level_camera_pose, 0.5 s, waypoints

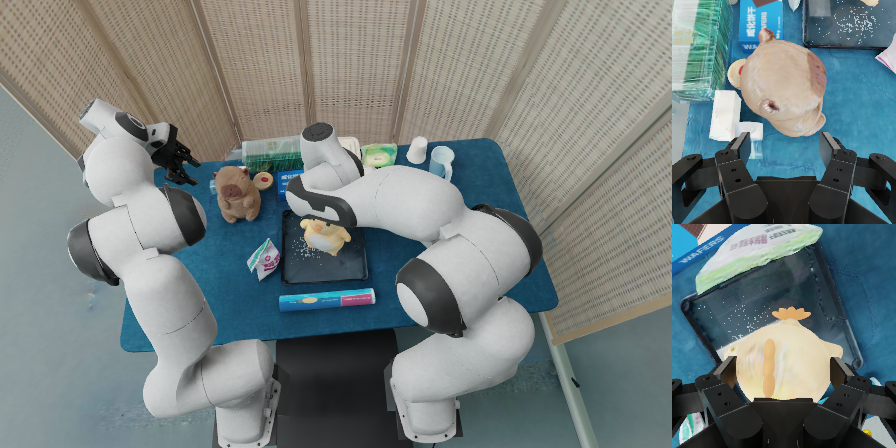R -47 942 547, 2 100 -3, 92 -3 -39, 80. L -466 941 687, 49 87 4, 9 0 -100, 62. Camera 1150, -2 88 47, 100 2 0
R488735387502600497592497461080 L384735422549587504509500400062

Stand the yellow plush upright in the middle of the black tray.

R486744389500600500592500462041 L383735422549587504509500400062
